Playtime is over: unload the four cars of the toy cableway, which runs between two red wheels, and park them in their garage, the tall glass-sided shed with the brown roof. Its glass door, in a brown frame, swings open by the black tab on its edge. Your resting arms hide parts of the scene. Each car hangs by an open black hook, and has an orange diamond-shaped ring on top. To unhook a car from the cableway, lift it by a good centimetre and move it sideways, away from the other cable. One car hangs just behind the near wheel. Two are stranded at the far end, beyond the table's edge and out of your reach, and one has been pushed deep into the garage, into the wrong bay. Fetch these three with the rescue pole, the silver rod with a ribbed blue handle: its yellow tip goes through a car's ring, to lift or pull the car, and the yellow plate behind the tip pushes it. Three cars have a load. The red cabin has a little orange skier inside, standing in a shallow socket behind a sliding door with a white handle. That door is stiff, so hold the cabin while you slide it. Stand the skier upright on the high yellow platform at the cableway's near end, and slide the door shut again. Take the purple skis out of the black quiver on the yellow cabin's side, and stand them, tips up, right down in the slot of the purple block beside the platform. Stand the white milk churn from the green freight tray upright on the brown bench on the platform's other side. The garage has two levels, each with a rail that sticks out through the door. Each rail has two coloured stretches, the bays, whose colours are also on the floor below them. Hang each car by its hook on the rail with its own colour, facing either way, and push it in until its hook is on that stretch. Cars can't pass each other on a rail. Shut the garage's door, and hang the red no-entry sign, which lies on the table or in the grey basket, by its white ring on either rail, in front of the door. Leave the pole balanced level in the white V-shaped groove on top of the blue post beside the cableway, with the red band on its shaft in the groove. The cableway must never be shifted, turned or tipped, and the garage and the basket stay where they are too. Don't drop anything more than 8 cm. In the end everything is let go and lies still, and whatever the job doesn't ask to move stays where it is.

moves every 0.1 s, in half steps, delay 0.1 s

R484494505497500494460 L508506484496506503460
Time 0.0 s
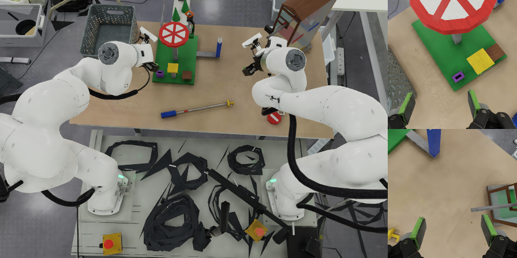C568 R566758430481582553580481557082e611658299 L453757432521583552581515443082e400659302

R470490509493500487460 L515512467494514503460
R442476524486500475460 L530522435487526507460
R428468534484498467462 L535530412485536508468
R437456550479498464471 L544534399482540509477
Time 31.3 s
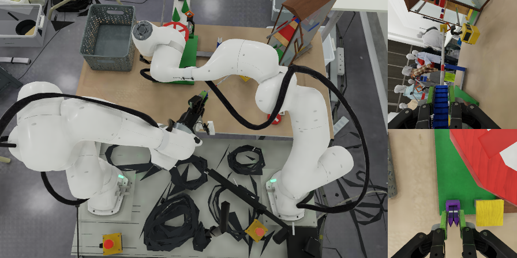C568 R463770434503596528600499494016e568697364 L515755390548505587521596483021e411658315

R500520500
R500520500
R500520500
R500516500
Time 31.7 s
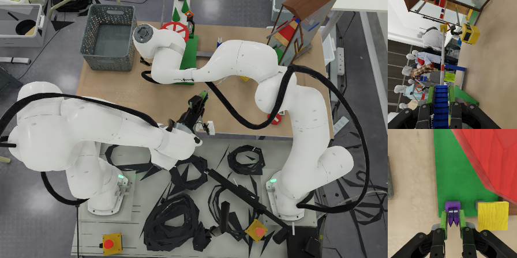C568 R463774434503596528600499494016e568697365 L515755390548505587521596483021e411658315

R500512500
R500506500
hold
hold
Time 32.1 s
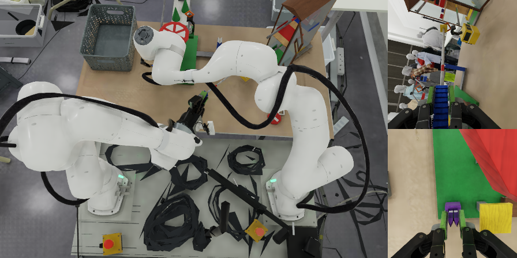C568 R463775434503596528600499494016e569698365 L515755390548505587521596483021e411658315

hold
R499500502499500502517
R500500500499500502517
R500500500499500502517
R499500497500500500509
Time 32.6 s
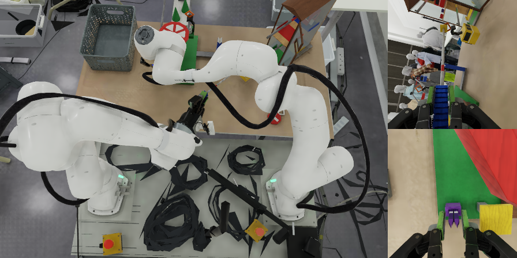C568 R463776434502596528600499494028e569698365 L515755390548505587521596483021e411658315

hold
hold
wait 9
R501492498 L505500503
R500484496 L509500505
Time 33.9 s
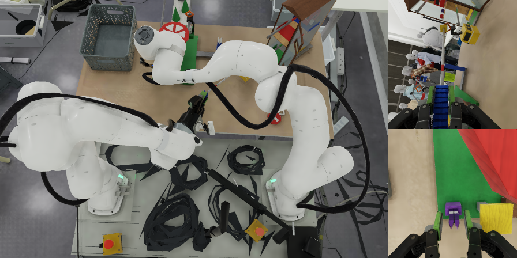C568 R462775434502596528600499494033e569697365 L515755390548505587521596483021e412658315

R499460488 L517502511
R498446483 L521504516
R509428482495498497514 L529506522
R519424481492494498514 L533504527
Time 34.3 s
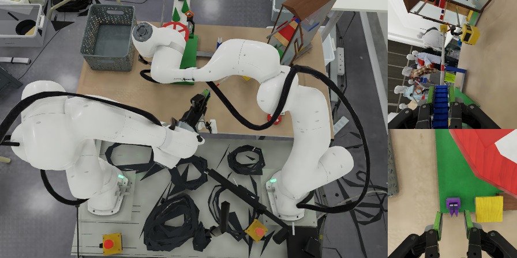C568 R463767432503596528600499493035e570694363 L518755392548504587521596483021e414659316

R556432480483486493510 L539506530
R587442476476478490500 L540508531500502500490
R611452475471474487500 L540512528
R612452473471472487500e559450482 L537514524
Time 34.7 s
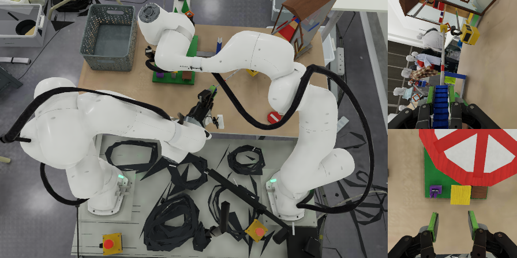C568 R476753428507598517600492506046e577687361 L525756397549504587521596483021e421660319

R614454468471470487500e552452475 L532514521
R612452469471470487500 L531512519
R614454472471472487500 L527514521
R613456474469472486500 L527514521499500502490
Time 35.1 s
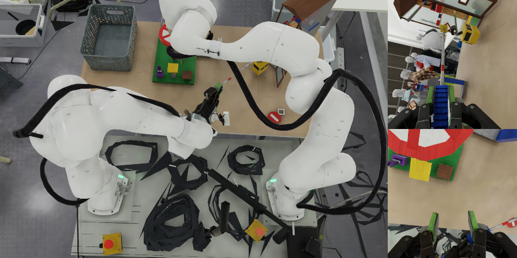C568 R500743423516599499595485529046e588678357 L531758401549504587521596483021e428662322

R613452474471470487500 L533512524
R613448471471470487500 L535508528498500504490
R612450473471472487500 L543504534
R613452474470472484500e516482479 L546504538
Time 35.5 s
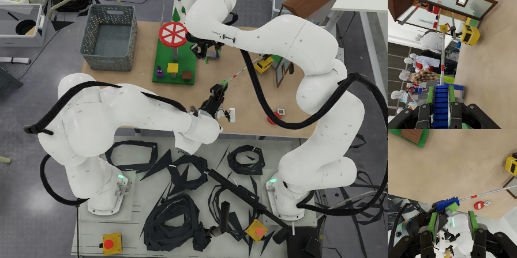C568 R524733417529594483584484551046e594674355 L537759406549505587520597483021e434664325

R612452476471472487500e512482477 L552504543498500504490
R611448475471470487500 L555504545
R612450476471470487500 L561498548496500503490
R615454480472472485500 L561500548
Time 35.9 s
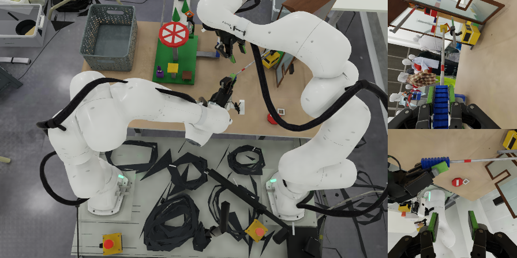C568 R548722412543585471570489570046e598671350 L547759415549507587518597482021e440668329

R613456479473472486500 L560502545496500503490
R611452478473470486500 L559502547
R584464483481476490500 L559500547498500504490
R558478490486484493500e499484468 L561500548497498505490
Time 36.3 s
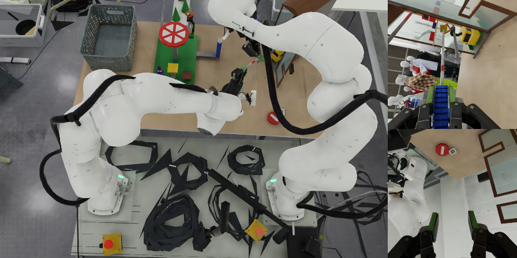C568 R571713408558574465554497584046e601667345 L559757424550508587517597481021e447673334

R525492495492492498500 L561502548
R509498500 L561500548
R496502503 L554502544497500501490
L547504539
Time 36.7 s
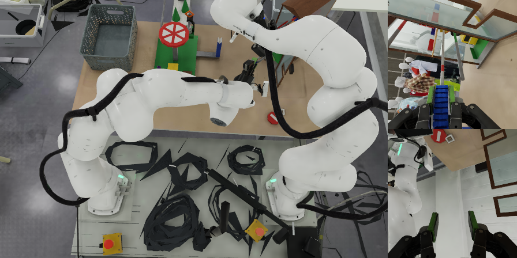C568 R576710407561571465550500587046e601665341 L571756433549509587516597481021e454680340

L539502530496500503490
L534504525
L522504518
L516506513
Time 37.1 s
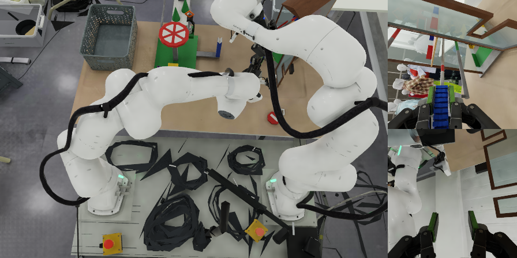C568 R576711407561571465550500587046e601665342 L578756439549511586515597480021e458685343

L504508502
L498506495
L488506489
L482504483
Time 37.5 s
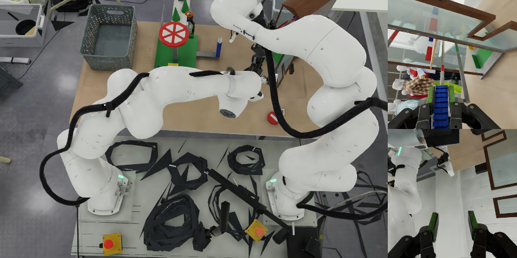C568 R576711407561571465550501587046e601665342 L578756440549511586515597479021e458686344

L474502477
L469504472
L446508456
L429510442501500498490
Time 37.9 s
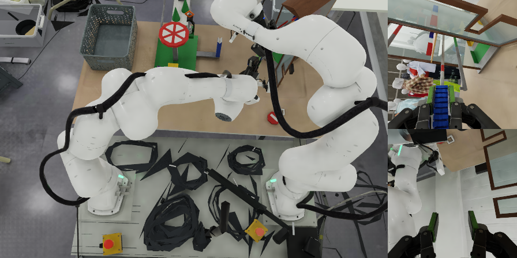C568 R576711407561571465550501587046e601665342 L573756435549511587515597479021e454681341

L412510426502500496490
L409510424503500495490
L407514423
L408512426504500497490
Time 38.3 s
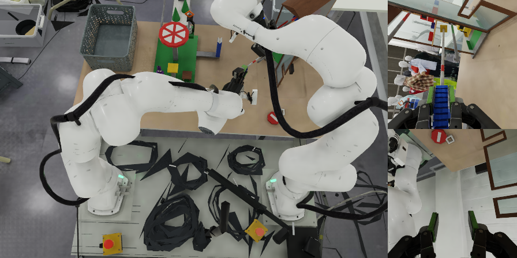C568 R576711407561571465550501587046e601665342 L556758421549509587516597480021e445671333

L411510425504500497490
L412510426503500495490
L432510444
L452506463
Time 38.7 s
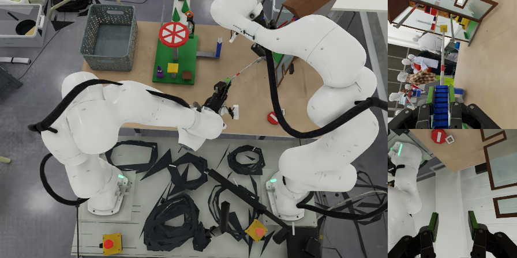C568 R576711407561571465550501587046e601665342 L538760407550507586519597482021e434665326

L480504487
L493502496
hold
hold
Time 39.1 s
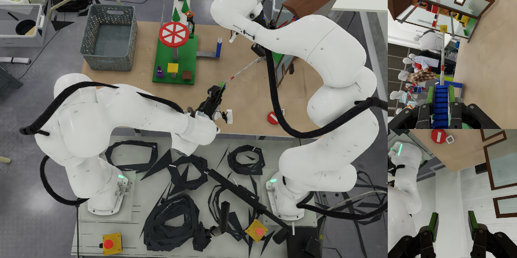C568 R576711407561571465550501587046e601665342 L534760404550506586519596482021e431663324

hold
hold
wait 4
L487484495503490499490
L471464491503482499490
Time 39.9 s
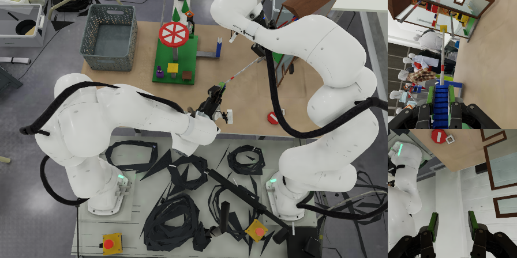C568 R576711407561571465550501587046e601665342 L533760404549506587519597482021e430663323

L441430478505466498490
L418406470505458498490
L412410458505450498490
L422428450504452500490
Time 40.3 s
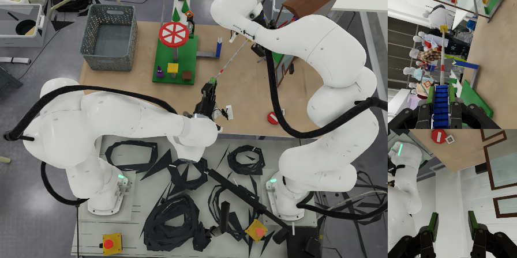C568 R576711407561571465550501587046e601665342 L521745400525502597524597492021e423660318

L420464460504450502490
L417486469500450500490
L413508497496454498490
L418516513497458496490
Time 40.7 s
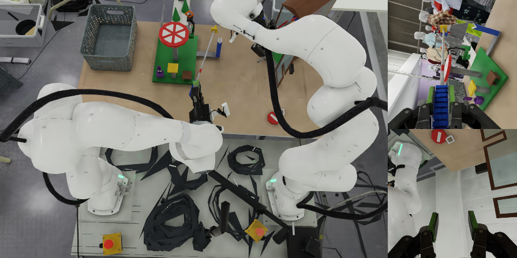C568 R576711407561571465550501587046e601665342 L503738393489501599525597502021e420659314

L442518542499472497490
L466516559499484497490
L494510558
L501504546
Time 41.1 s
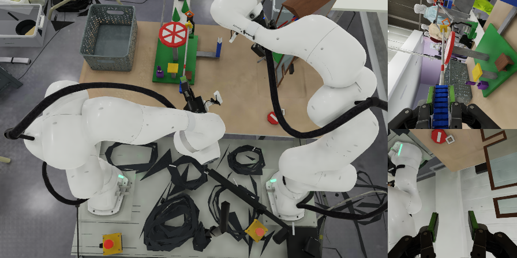C568 R576711407561571465550501587046e601665342 L492741401471503596526596505021e424660317

L509500518
L504500505
hold
hold
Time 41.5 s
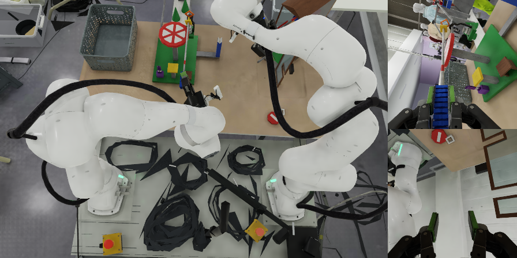C568 R576711407561571465550501587046e601665342 L493742405471503596526596505021e425661318

hold
L501498507
L501498512
L501498523500498500490
L502498530
L504500536
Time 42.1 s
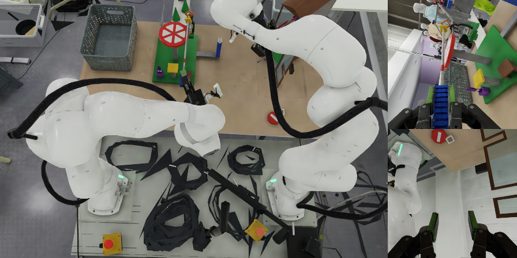C568 R576711407561571465550501587046e601665342 L493741408471503596526596505021e426661319

L505502534
L504494527
L505488521
L503482511
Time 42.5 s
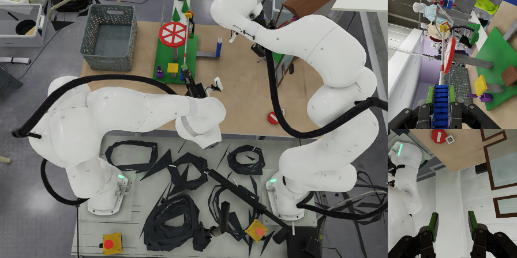C568 R576711407561571465550501587046e601665342 L493741414470503595526596506021e427661321

L503478504
L504476500
L507478499
L517486498
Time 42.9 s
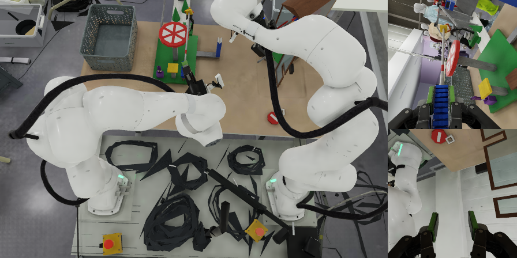C568 R576711407561571465550501587046e601665342 L494737415471503596526596505021e426661320

L526492498
L538496497
L544498498
L546496495
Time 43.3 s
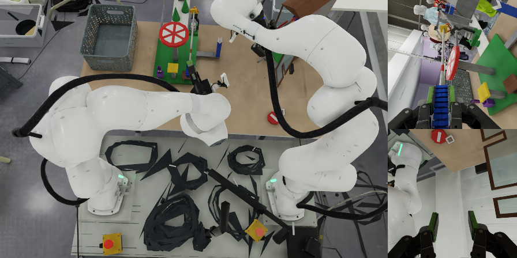C568 R576711407561571465550501587046e601665342 L500736414471503596526596505021e428662321

L543496496
L531496496
L523498499
L509498500
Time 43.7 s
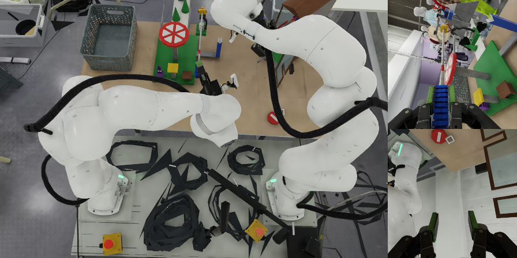C568 R576711407561571465550501587046e601665342 L508736414471503596526596505021e434664323

L503496499
hold
hold
hold
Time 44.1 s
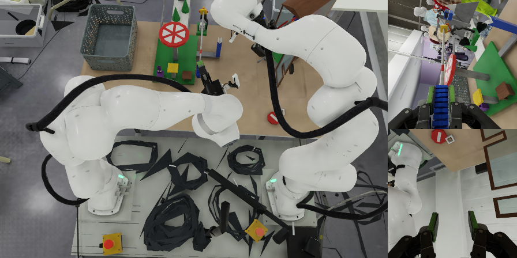C568 R576711407561571465550501587046e601665342 L509736414471503596526596505021e435664323

hold
hold
hold
hold
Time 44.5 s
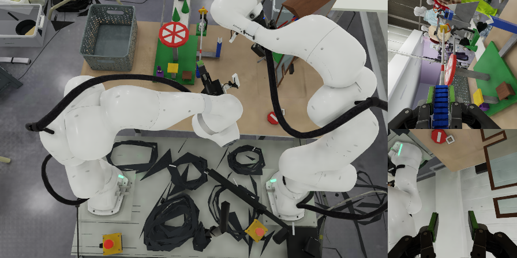C568 R576711407561571465550501587046e601665342 L509735414471503596526596505021e435664323

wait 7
L499494493
L500488487500502500490
L502480474500506500490
L501476464500508500490
L503476447501514498490
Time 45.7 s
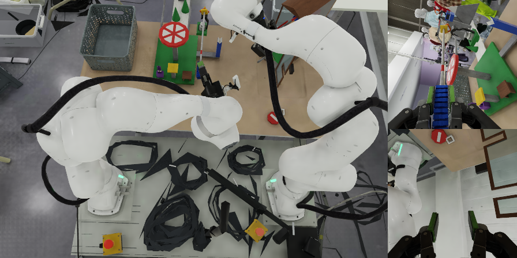C568 R576711407561571465550501587046e601665342 L509732410473502596526596505021e432663321

L506476438503516499490
L508480421503522499490
L509482414504524500490
R480508496503500499500 L511496406503528499490
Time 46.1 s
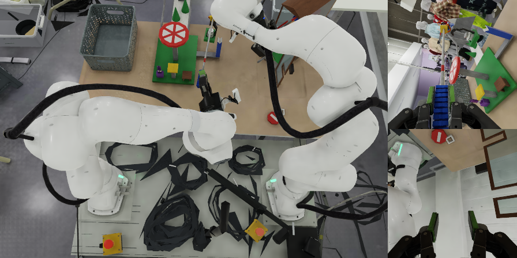C568 R576711407561571465550501587046e601666342 L511728396485501599527596503021e423660315

R460518495 L511508406503528499490
R419536491506500497500 L513528407500528500490
R394546491509502496500 L512534409500528500490
R379552490509502496500 L513536421497524501490
